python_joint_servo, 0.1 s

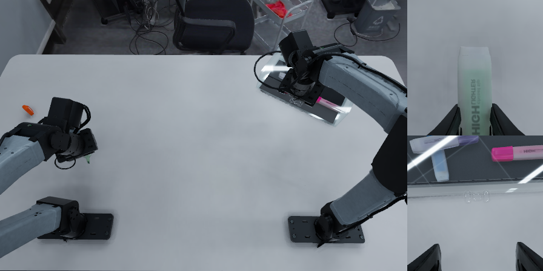R joints 19 97 79 -54 23 49, 373 -294 151, 38 -29 -88, -56 -83 3, 61. L joints -8 60 33 -43 -13 -31, 218 356 74, 35 18 -92, 42 -91 -1, 24. Camera -91 -9 733, 47 0 -88, 1 -100 0
right.servo_j([0.323, 1.697, 1.375, -0.951, 0.408, 0.856])
right.gripper.move(0.061)
left.servo_j([-0.143, 1.053, 0.580, -0.754, -0.228, -0.538])
left.gripper.move(0.024)

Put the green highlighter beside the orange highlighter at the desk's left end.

right.servo_j([0.339, 1.669, 1.358, -0.976, 0.382, 0.874])
right.gripper.move(0.060)
left.servo_j([0.008, 0.994, 0.560, -0.748, -0.173, -0.390])
left.gripper.move(0.009)
